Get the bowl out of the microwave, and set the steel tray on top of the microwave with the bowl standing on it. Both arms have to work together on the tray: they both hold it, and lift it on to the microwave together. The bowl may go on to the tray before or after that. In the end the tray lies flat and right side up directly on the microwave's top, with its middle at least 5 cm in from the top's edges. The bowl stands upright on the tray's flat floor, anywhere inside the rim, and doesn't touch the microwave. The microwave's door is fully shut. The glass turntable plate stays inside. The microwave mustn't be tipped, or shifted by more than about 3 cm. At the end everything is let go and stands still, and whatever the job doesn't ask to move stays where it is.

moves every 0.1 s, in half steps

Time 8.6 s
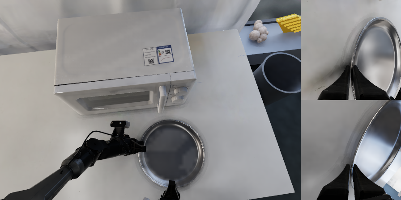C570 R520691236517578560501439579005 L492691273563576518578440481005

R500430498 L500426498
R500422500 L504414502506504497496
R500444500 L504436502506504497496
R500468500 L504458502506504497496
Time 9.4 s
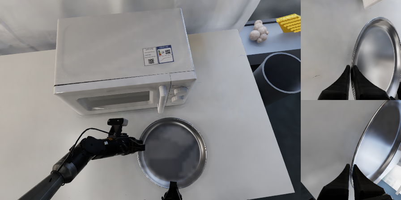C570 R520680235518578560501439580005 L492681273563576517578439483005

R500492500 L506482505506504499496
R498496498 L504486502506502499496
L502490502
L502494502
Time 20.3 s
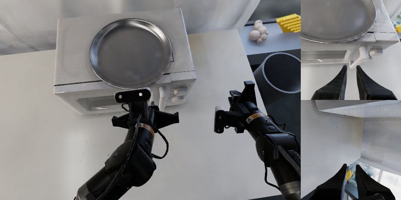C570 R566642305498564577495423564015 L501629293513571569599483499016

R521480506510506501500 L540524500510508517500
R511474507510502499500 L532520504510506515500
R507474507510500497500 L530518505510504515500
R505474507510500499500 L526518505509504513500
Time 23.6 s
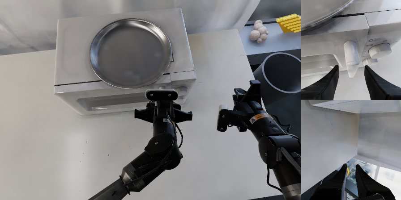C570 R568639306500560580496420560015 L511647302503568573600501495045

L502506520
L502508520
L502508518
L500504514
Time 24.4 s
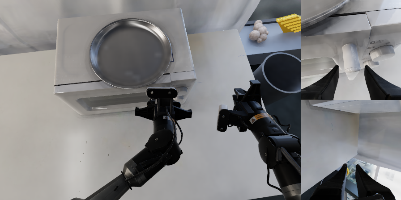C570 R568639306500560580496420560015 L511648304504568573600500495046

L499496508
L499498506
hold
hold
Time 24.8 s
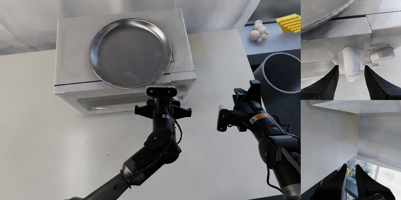C570 R568639306500560580496420560015 L511648305505568574600500494046

hold
hold
hold
R500500500500500500528 L500500500500500500460
R500500500500500500528 L500500500500500500460
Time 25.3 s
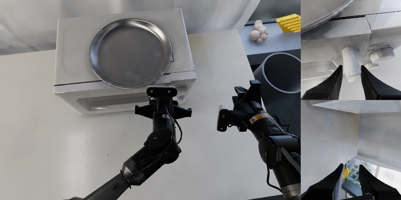C570 R568639306500560580496420560034 L511648305505568574600500494026

R500500500500500500516 L500500500500500500469
L500500500500500500481
L500500500500500500481
L500500500500500500481
hold
L500500496
L499500492500502500490
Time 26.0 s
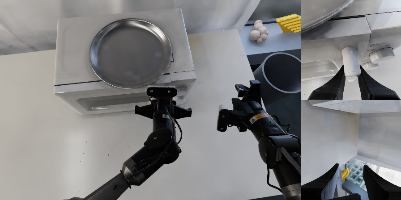C570 R568639306500560580496420560043 L511648305505568574600500494021

L498500480500508500490
L498500466500512500490
L498500449500518500490
L495500439500522500490
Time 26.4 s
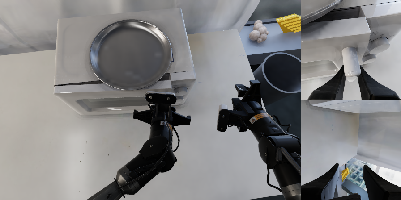C570 R568639306500560580496420560043 L511648299510568573599500486021

L490500426500526500490
L487500418500530500490
L489500440500520500490
R490502499498498500500 L485500440500522500490
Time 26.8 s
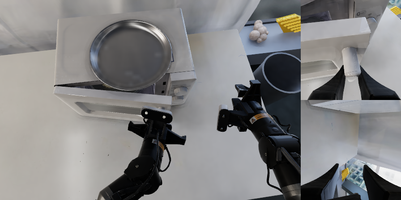C570 R568639306500560580496420560043 L509648287521568571596500472021

R480506498498494502500 L479500433500524498490
R474508497498494502500 L478500429500526498490
R455514493500488502500 L472498426500528498490
R437520487502484504500 L468498426500528498490
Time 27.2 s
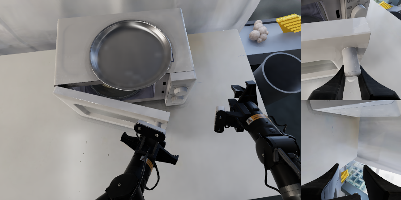C570 R564640305496560580494420560043 L505648276531568567591500458021

R433522485504482504500 L468498430500526500490
R428520480506480505500 L463498432500528498490
R420518475506478505500 L458498429500528498490
R422516475506478505500 L459498433500528498490
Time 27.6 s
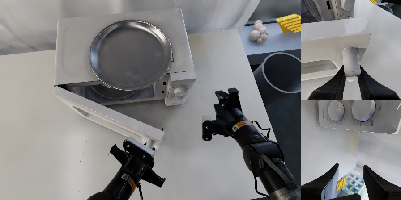C570 R552644302486558580488419557043 L499648263542568560582500443021

R420516473505478507500 L455498437500528498490
R418516473507478507500 L451498436500528498490
R422516473505478507500 L450498440500526498490
R420518477506478505500 L450498444500526498490
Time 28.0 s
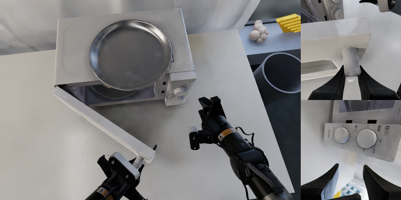C570 R541647298476556580484417554043 L492648254550568553573500432021

R418520479504478504500 L448498446500526498490
R421522483504480504500 L449498450500524498490
R419528489502482504500 L453498456500522498490
R416532495502482502500 L456498461500522498490
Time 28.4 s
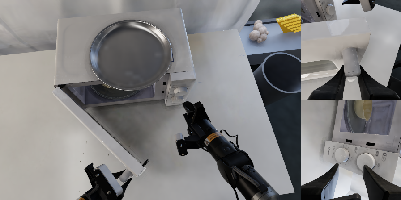C570 R527650296465553577480415549043 L483648244558568545561500421021

R422530497500484502500 L462498466500518498490
R421528503502486500500 L467498470500516498490
R416524511502486502500 L469496474500514498490
R420520515504488502500 L472498477500514498490
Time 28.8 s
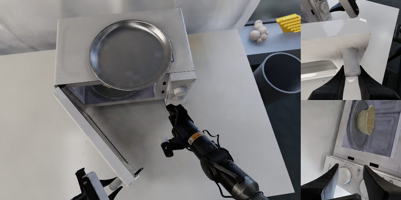C570 R515656296458553574475415547043 L477648240562568539553500415021

R417518519506488505500 L476498479500512496490
R415520521508490505500 L478496481500510496490
R419518521508492505500 L482496484500510498490
R419518523508492505500 L485496486498508498490
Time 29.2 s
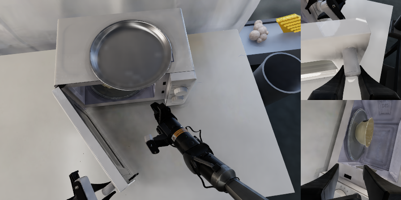C570 R503660299454550573474413542043 L473648237565568535548500412021

R417518527508494505500 L489496489498506498490
R421516525508494505500 L491496491500506496490
R431512525509496505500 L497496494
R443508524509498505500 L500496496
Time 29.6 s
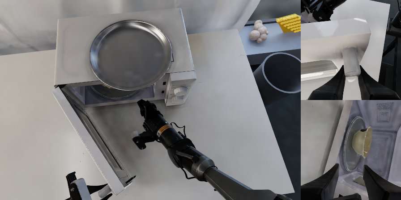C570 R491663303451546574474411538043 L471648236566568533545500411021

R451506523508498505500 L504496498
R458504519506498505500 L504496498
R466502514506498505500 L504496498
R471502511 L504496498
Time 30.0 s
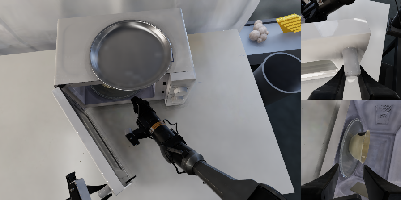C570 R486665307450543575475410535043 L471648236566567533545500411021

R475500509 L504496498
R477498511502500504500 L504496498
R477498511 L504496498
R477498511504500504500 L504496498
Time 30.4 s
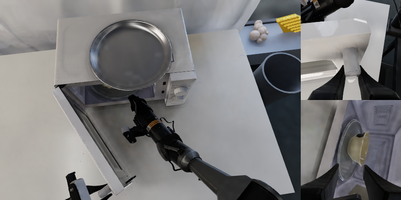C570 R484665309449542575476409534043 L471648236566567534545500411021

R479500508 L502496500
R483498504
R488498501
R490496499
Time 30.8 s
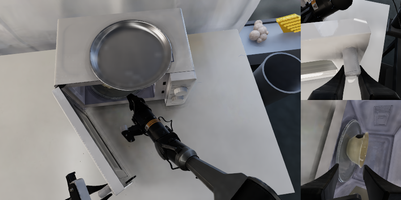C570 R483666309449541576477409533043 L471648236566567534545500411021

R490496499
R490496499
R492498499
R496500500
hold
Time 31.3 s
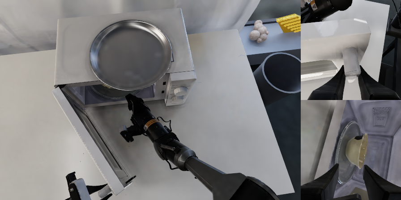C570 R482665309448540576477408533043 L471648236566567534545500411021

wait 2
R492504513502500502500
R487510529
R481514544506500505500
R479516548508500505500
